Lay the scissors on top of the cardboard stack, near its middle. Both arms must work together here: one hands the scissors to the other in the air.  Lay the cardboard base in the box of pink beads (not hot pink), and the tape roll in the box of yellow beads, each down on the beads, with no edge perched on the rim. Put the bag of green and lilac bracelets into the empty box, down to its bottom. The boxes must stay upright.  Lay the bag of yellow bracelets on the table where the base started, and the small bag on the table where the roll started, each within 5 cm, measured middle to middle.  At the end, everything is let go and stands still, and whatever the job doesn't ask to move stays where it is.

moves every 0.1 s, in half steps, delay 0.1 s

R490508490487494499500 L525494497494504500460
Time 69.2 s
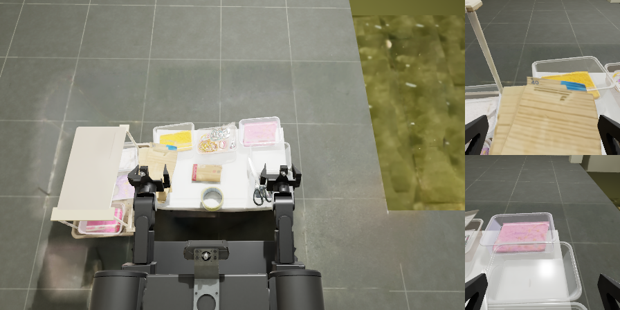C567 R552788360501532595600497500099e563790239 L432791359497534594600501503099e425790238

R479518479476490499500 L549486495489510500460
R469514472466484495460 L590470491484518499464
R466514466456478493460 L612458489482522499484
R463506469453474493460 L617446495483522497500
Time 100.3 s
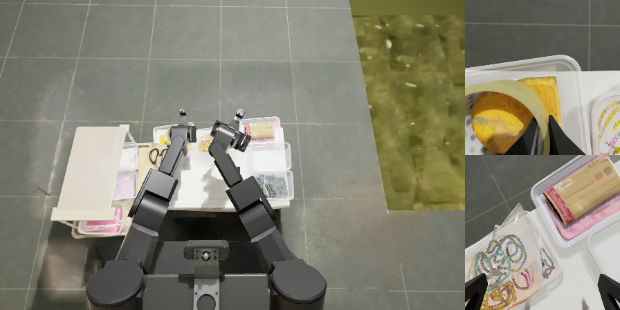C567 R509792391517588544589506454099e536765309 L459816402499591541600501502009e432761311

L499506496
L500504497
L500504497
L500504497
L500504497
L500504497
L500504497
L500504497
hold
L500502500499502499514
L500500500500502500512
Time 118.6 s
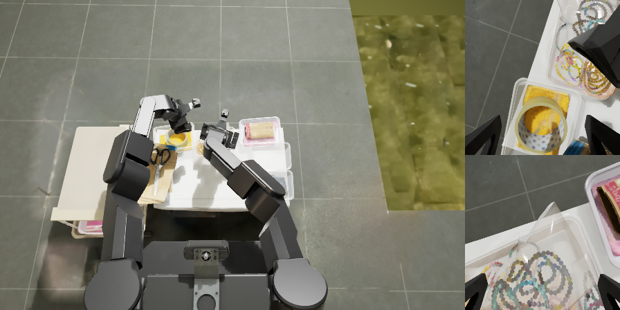C567 R496806398508588547596506472099e539749322 L463789403531594515536503407076e422726329

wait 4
R494506497
R491514494500498500500
R493520493
R499522496
R504512499
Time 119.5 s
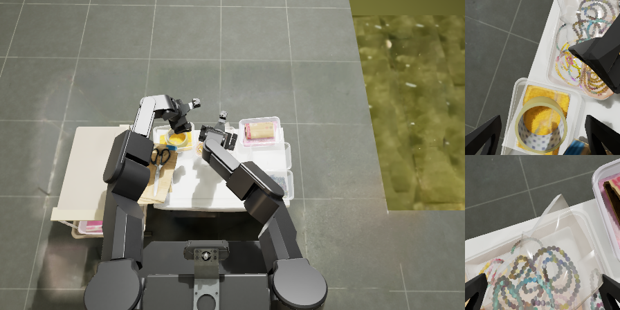C567 R495808397507588548596506474099e538750322 L463789403531594515536503407076e422726329

R504504501
R504504501
R504504499
R504504499
R503502500
R503502500
R503502500
R504502501
R503502500
R504502501
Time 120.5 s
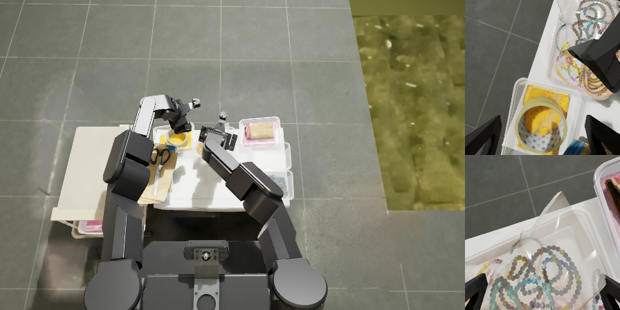C567 R494809397507588548596506473099e537750321 L463789403531594515536503407076e422726329

R503502500
R504502501
R503502503
R503502503
R503502503500500500495
R501502501500500500495
R503502500500500500495
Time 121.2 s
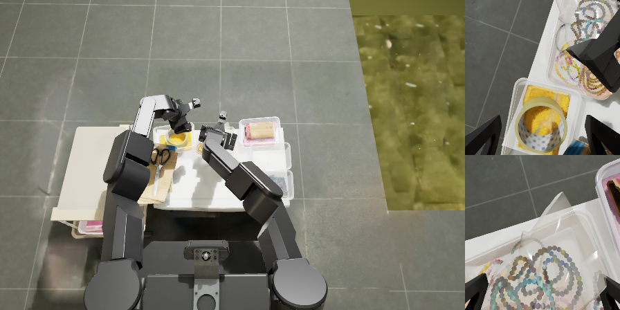C567 R494809397507588548596507474096e537750321 L463789403531594515536503407076e422726329

R506502500499500499495
R506500500499500499495
R503500500500500500495
R501500501500500500495
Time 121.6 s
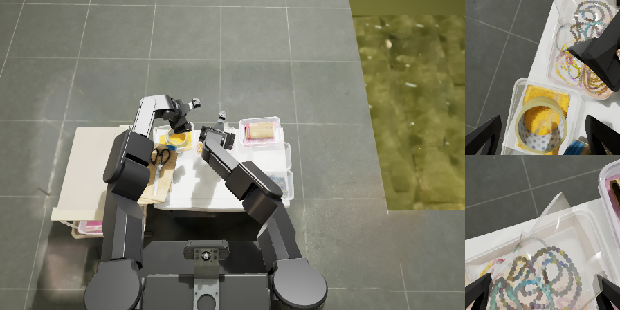C567 R494809397506588548596507475089e537749322 L463789403531594515536503407076e422726329

R501500501500500500495
R503502500500500500495
R501502499500500500495
R503502500500500500495
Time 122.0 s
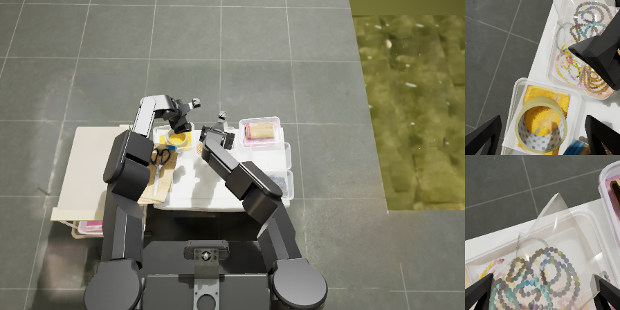C567 R493809397506588548596507475085e537749322 L463789403531594515536503407076e422726329

R501502499500500500508
hold
hold
hold
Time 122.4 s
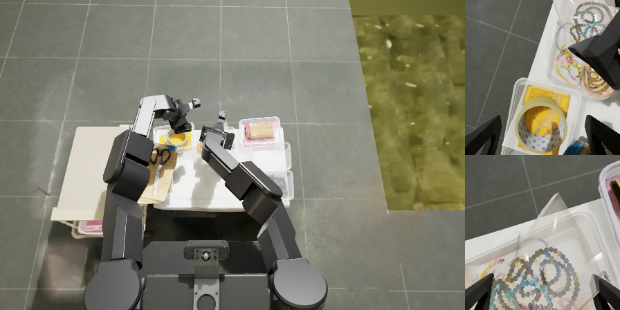C567 R493809397506588548596507475085e537749322 L463789403531594515536503407076e422726329

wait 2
R507478501499502499500
R511456503
R544440498497504494500 L507510482500506500500
R571430491496508493500 L515520462500512500500
R595436489496512490500 L535534436501522496500
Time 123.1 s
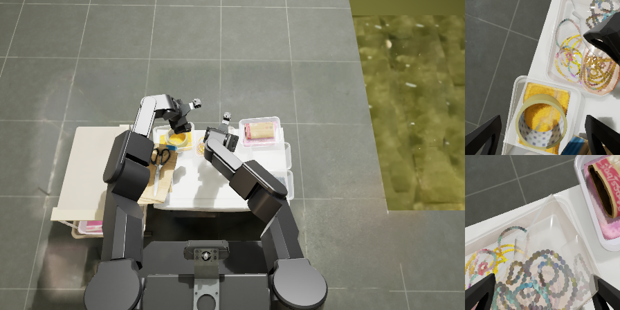C567 R501806392511592538595503468083e542748322 L464788402530594514533504406076e422728328

R599446485491514489508 L526554416499526499500
R596466477487516487500 L529554419500526500500
R597476478486516486500 L535544430501524499500
R500500500500500500495 L500500500500500500500
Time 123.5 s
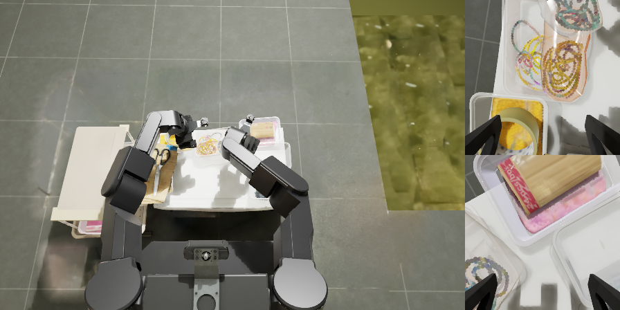C567 R523803385522595522588490454081e557744324 L471797388533594509518503402076e417740322

R500500500500500500495 L500500500500500500500
R477500483493502504495 L496498501
R493492499501496499495 L506502491
R492486509504496501495 L499508493
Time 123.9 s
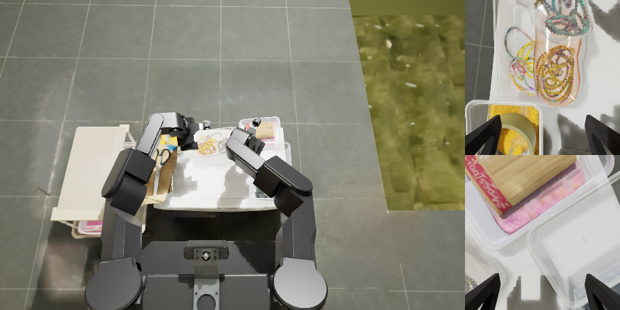C567 R527805383525595518586487451074e559743324 L472796388533594509516504401076e417741321

R490486507503496503495 L499508493
R489486506501496501495 L497508494
R489486506503496500495 L497508494
R490486507503496500495 L499508493
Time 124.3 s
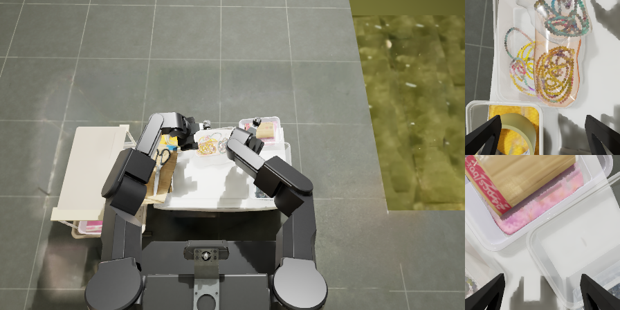C567 R527805383525595518586487451067e559743324 L472796388533594509516504401076e417741321

R493490507503498500495 L499506496
R496490507503498500495 L499504499
R494492506501500501495
R496494504501500501495
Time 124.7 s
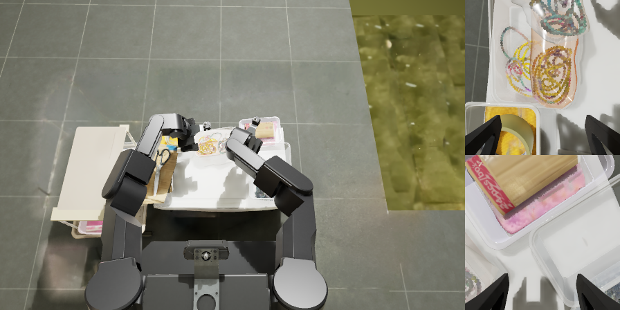C567 R526804383524595519587488452059e559743324 L472797387533594509516503401076e417742321

R497498503500500500495
R500500500500500500495
R500500500500500500495
R500500500500500500495
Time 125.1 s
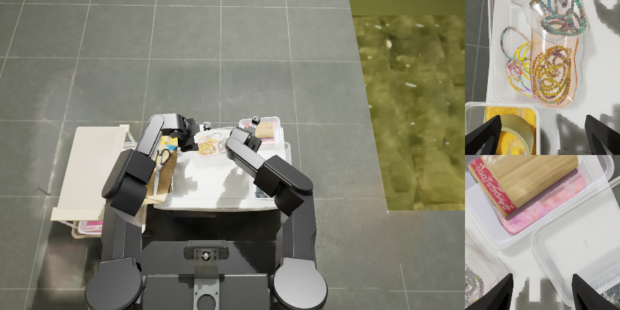C567 R526803383524595520587488452051e559742324 L472797387533594509516503401076e417742321

R500500500500500500495
R500500500500500500495
R500500500500500500495
R500500500500500500495
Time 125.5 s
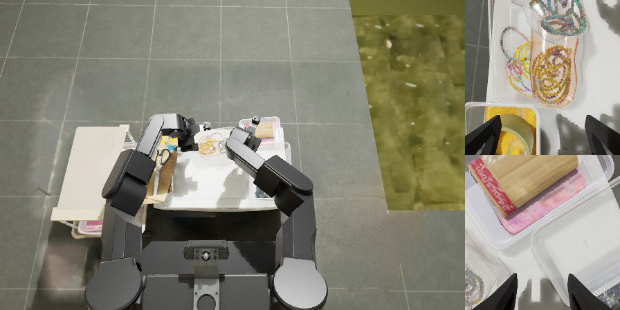C567 R526803383524595520587488452044e559742324 L472797387533594509516503401076e417742321

R500500500500500500495
R500500500500500500495
R500500500500500500495
R500500500500500500495
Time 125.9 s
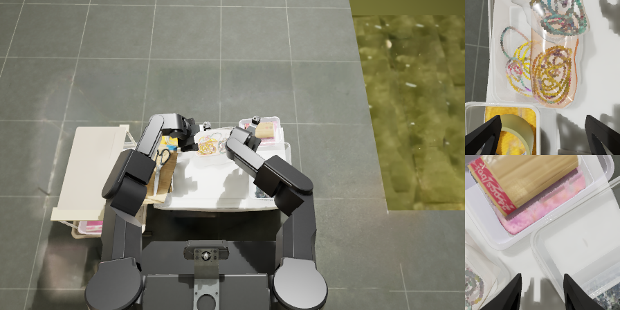C567 R526803383524595520587488452036e559742324 L472797387533594509516503401076e417742321

R500500500500500500495
R500500500500500500495
R500500500500500500495
R500500500500500500495
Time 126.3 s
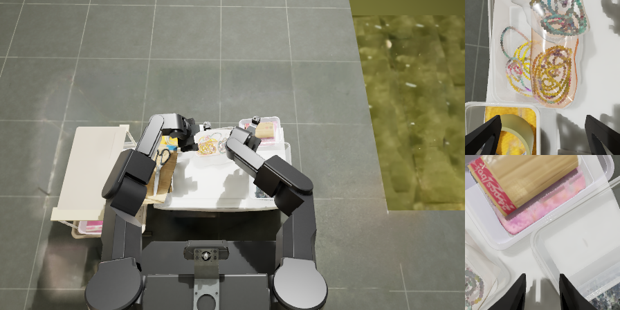C567 R526803383524595520587488452028e559742324 L472797387533594509516503401076e417742321

R500500500500500500495
R500500500500500500495
R500500500500500500495
R500500500500500500495
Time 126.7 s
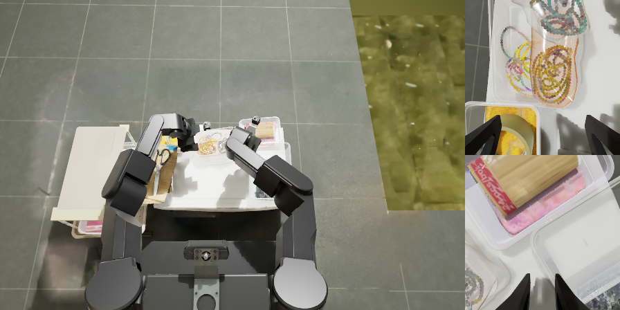C567 R526803383524595520587488452021e559742324 L472797387533594509516503401076e417742321

R500500500500500500495
R500500500500500500495
R500500500500500500495
R500500500500500500495
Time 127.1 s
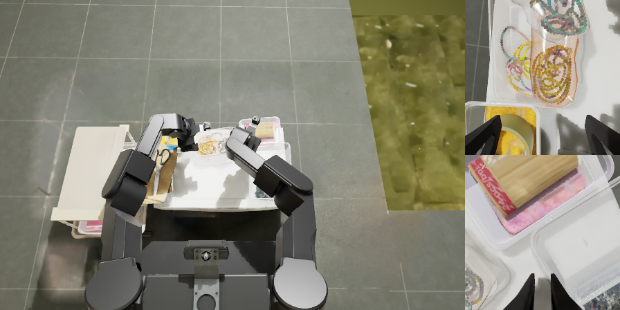C567 R526803383524595520587488452013e559742324 L472797387533594509516503401076e417742321

R500500500500500500495
R500500500500500500495
R500500500500500500495
hold
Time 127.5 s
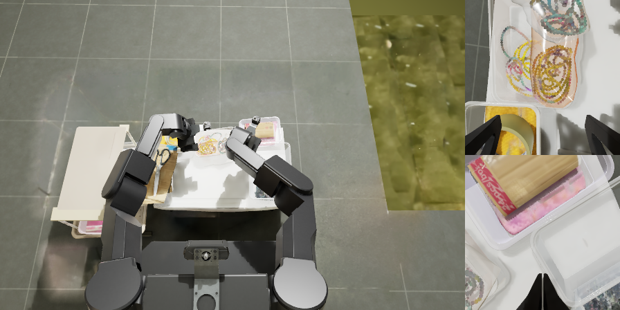C567 R526803383524595520587488452001e559742324 L472797387533594509516503401076e417742321

hold
hold
R500500500500500500508
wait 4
R486482509500502500540 L479488499
R472464517501502501540 L456478499
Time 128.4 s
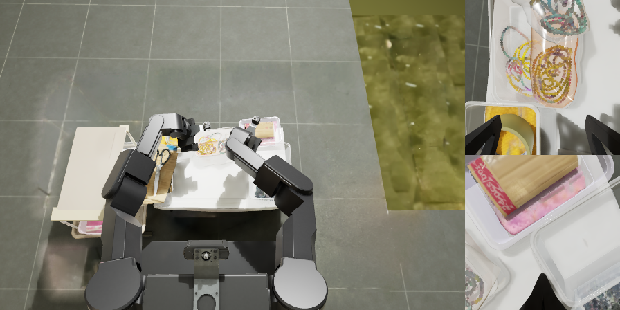C567 R526803383524595519587488452005e558742325 L471798387533594508515503401076e416741321

R448462533507510510540 L446470503
R428476536509518517540 L451468505
R421500529506524523540 L483476503
R427512526507528524530 L503480506
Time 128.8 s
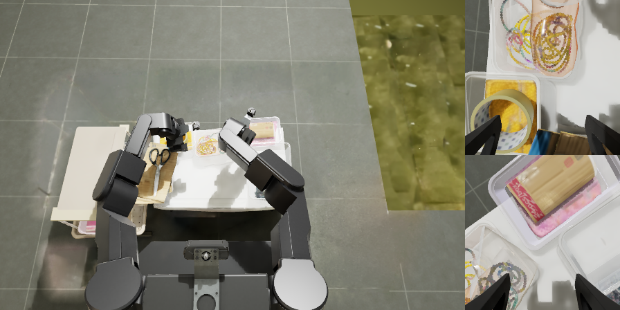C567 R517795391519595525583497445066e551740327 L461796385531595507516502401076e411740319

R449532512500522520514 L511484506
R466552495493514516505 L511484506
R491562489494510506500 L513484504
R498562484493506504500 L513486504
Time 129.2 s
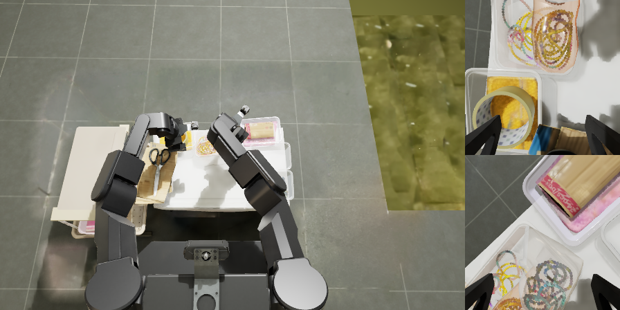C567 R508798396513595528576509436087e539743326 L460795386531595507516502401076e410740319

R494546483492502503500 L509488506
R493526485493502501500 L504494504
R491512489 L501496501
R490508493
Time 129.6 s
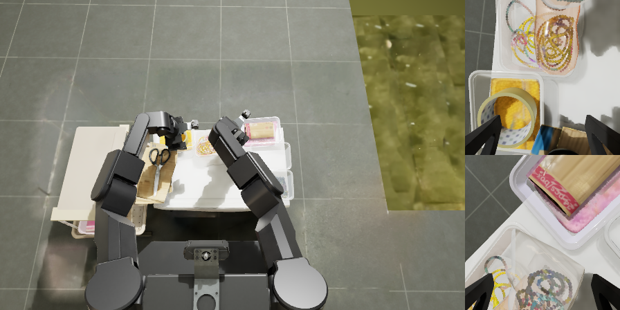C567 R509804395513596526575508434087e538745324 L461793386532594508516503401076e410740319

R490508493
R491508492
R493506493
R496506496
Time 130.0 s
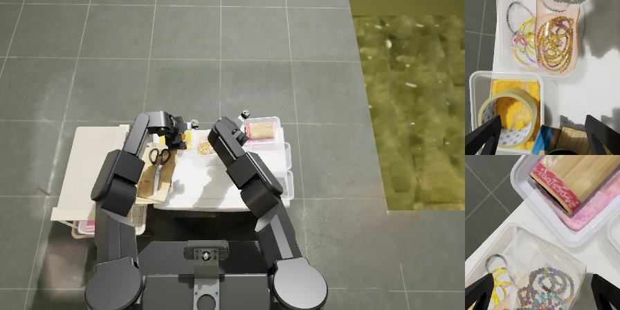C567 R508804395512596526575508434087e537745324 L461793386533594508516503401076e410740319

R497506494
R499504496
hold
hold
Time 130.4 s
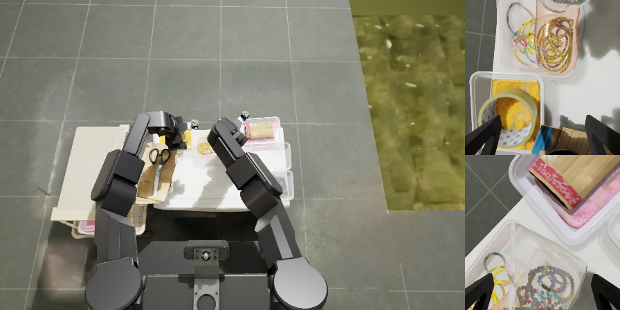C567 R507805394512596525575508434087e537746324 L461793386533594508516503401076e410740319

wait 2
R497506497506500506500
R493514493510502510500
R496522490506502508500
R504520496
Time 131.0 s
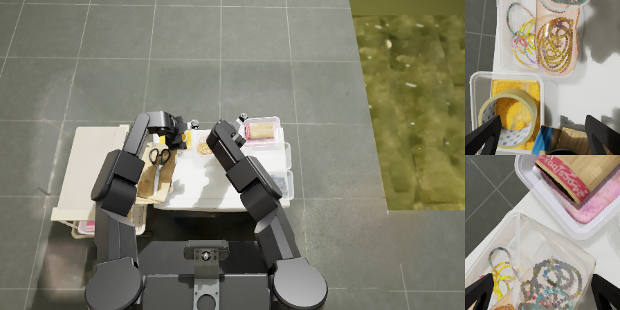C567 R505807393508596528574513434087e537749322 L461793386533594508516503401076e410740319

R510512504
R511514506
R511510503
R508506500
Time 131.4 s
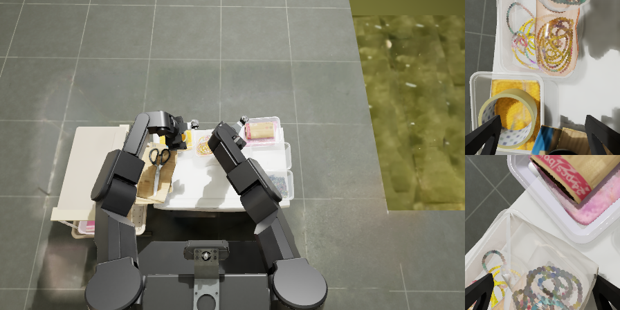C567 R506809393508595529574514434087e538751320 L461793386533594508516503401076e410740319

R503502500
R504502499
R504502499
R503502500
hold
R503502500
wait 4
R507500504
R513500507
R511500506500500500495
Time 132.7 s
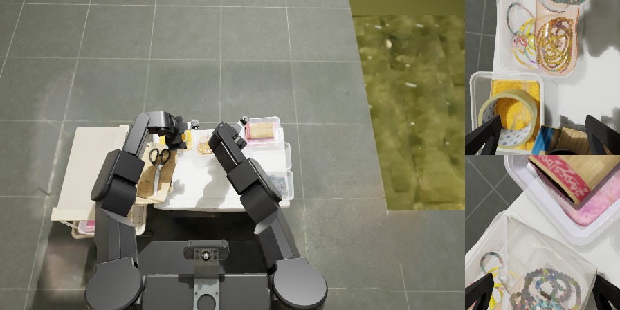C567 R506810393508595529574514434087e537751321 L461793386533594508516503401076e410740319

R509500503500500500495
R504500501500500500495
R507500501500500500495
R507500501500500500495
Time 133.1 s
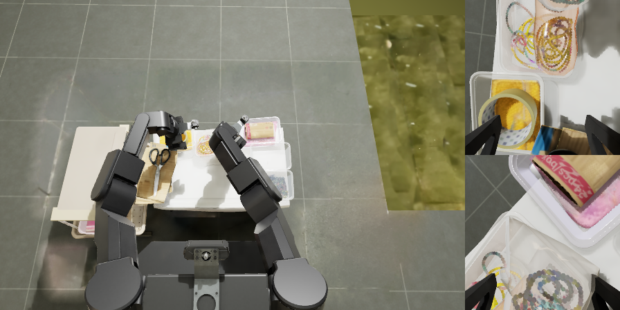C567 R506810394507595530575515435081e537751321 L461793386533594508516503401076e410740319

R507500501500502500495
R508500500501502499495
R508500500500502500495
R506502500500500500495
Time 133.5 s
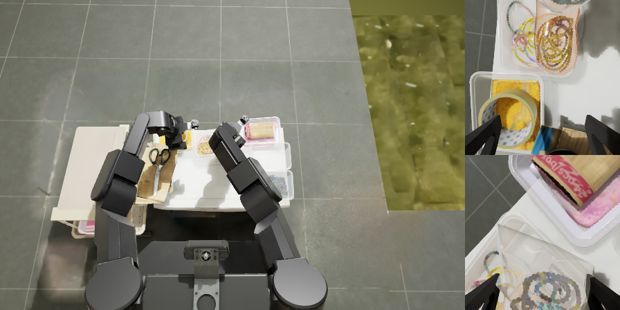C567 R506809394507595529574514435074e538751321 L461793386533594508516503401076e410740319

R504502501501500499495
R506502500501500499495
R504502499499500499495
R501502499499500499495
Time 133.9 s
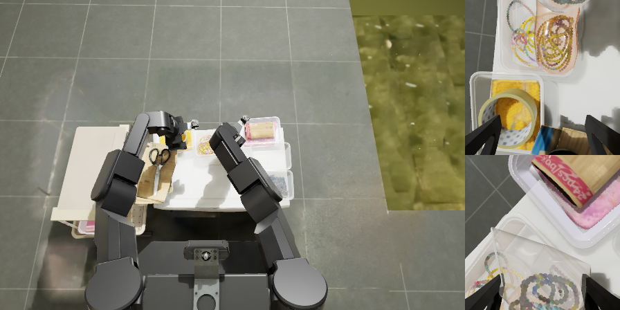C567 R506809394507595530574515435067e538751321 L461793386533594508516503401076e410740319

R500502500500500500495
R501502499500500500495
R501502499499500499508
hold
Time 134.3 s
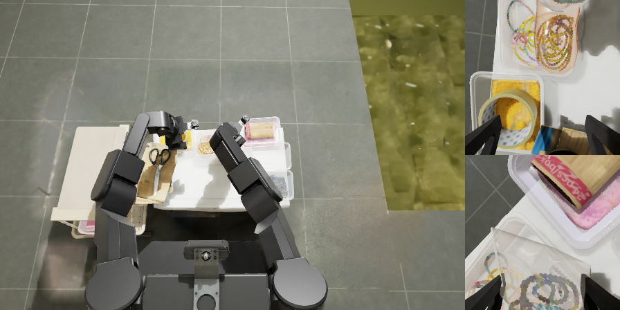C567 R507809394507595530574515435066e538751321 L461793386533594508516503401076e410740319

hold
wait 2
R500484500
R500468500
R497454506
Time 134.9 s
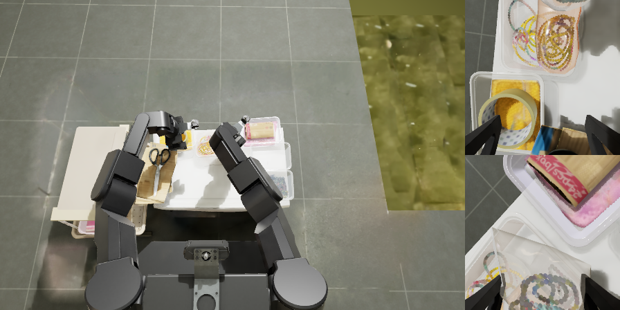C567 R507809393508596527574513433067e538750321 L461793386533594508516503401076e410740319

R494442514507496501500
R489448520510496501500
R486456523513496501500
R483468517509496503500
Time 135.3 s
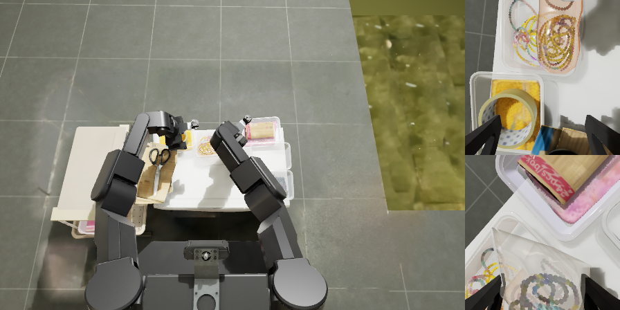C567 R508806392509596525573511433067e540749322 L461793386533594508516503401076e410740319

R485474513509496503500
R487476513507496501500
R487476513506496503500
R490482510
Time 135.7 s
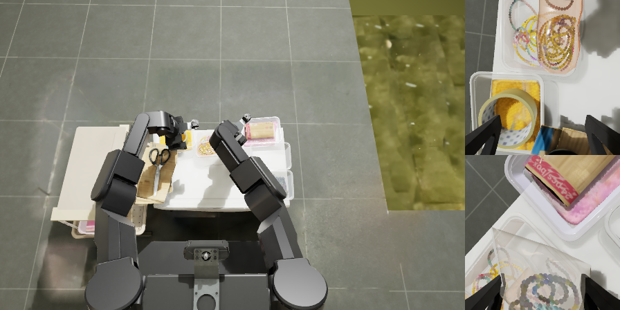C567 R508804392508596527573512433067e540749322 L461793386533594508516503401076e410740319

R494484509
R494490506
R497496503
hold
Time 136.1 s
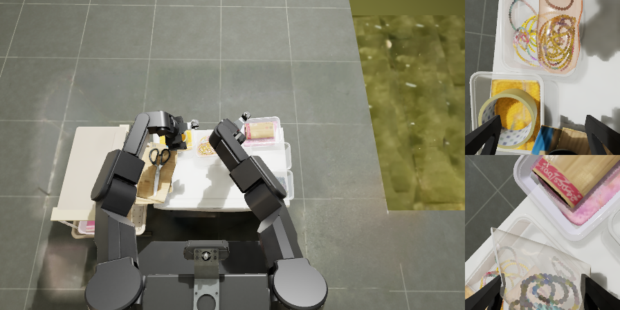C567 R507802394508596528574514434067e540748322 L461793386533594508516503401076e410740319

hold
hold
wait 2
R521502493499508499500 L521510496
R542502485497516500500 L541518490500504500500
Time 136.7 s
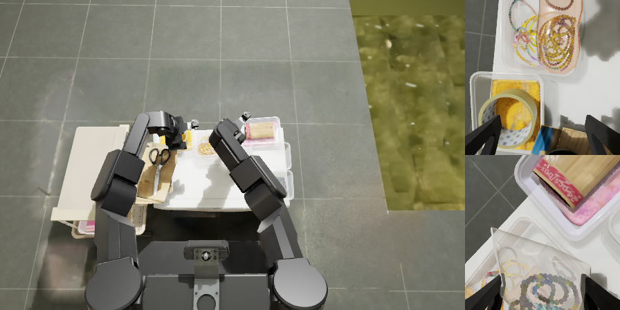C567 R507802394508596528573514433067e541748322 L461793387533594509516503401076e411740319

R578504475494530503500 L565534482500508500500
R603510467492542503500 L576548477499508501500
R611518461487550504500 L556554480497506503500
R606516461487554504500 L531552488
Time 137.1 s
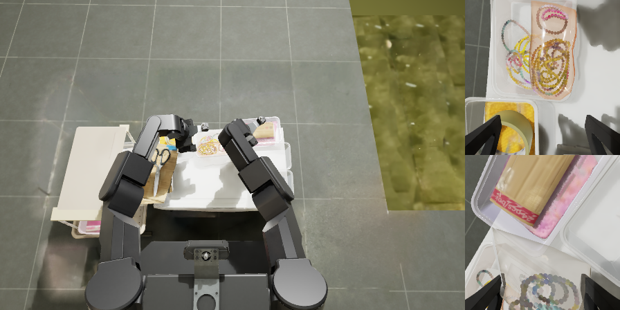C567 R523801389515596522556510418067e547751321 L472797385534594509513504401076e415743320

R596516460486556509500 L504536496
R580538441478558517500 L493524496
R567544443479546513500 L494514497
R563542450483538514500 L496512496
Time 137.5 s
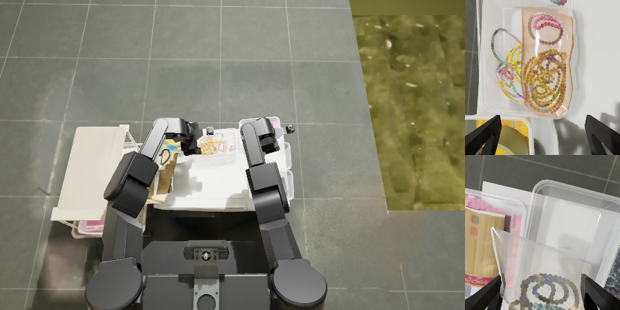C567 R546799384521597510521505402067e546759315 L475801384534594508513504401076e418744320

R546544467492522506500 L497510497
R513556479494510509500 L497510497
R500540483496502504500e476514487 L497508497
R487522487496502507500e477510492 L500506497
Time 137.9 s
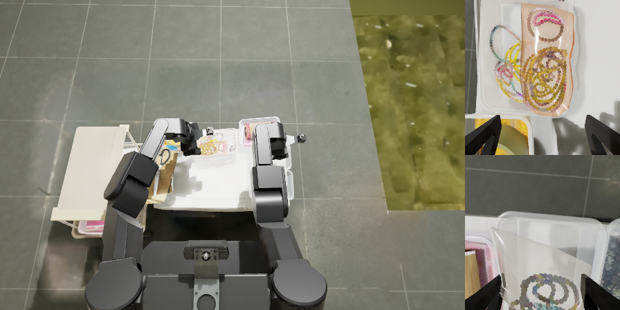C567 R556805380520598503508502400067e546761313 L474802384533594508513504401076e418744320

R477516489496502507500 L501504499
R480516492496500507500
R489516492
R489512492
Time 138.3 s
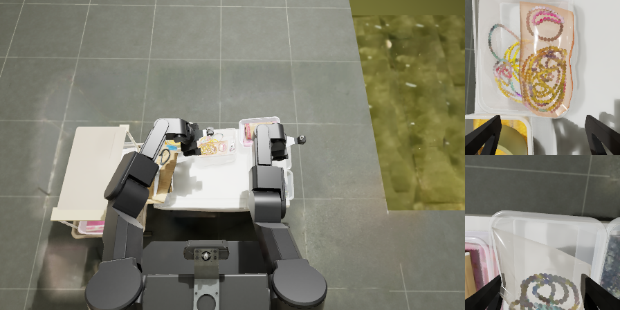C567 R555807379519598502507501400067e544762312 L474803384533594508513504401076e419744320

R491508494
R494506497
R496506496
R496504496
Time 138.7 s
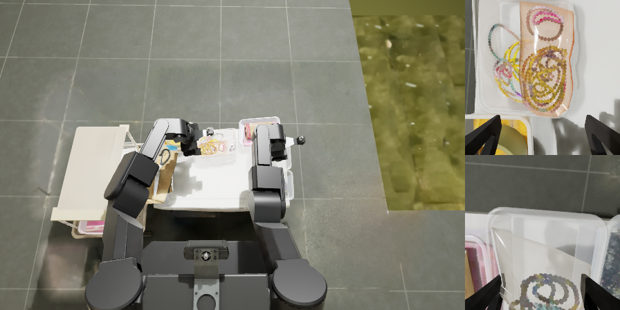C567 R554807379518598502507500400067e543762312 L474803384533594508513504401076e419744320

hold
hold
hold
hold
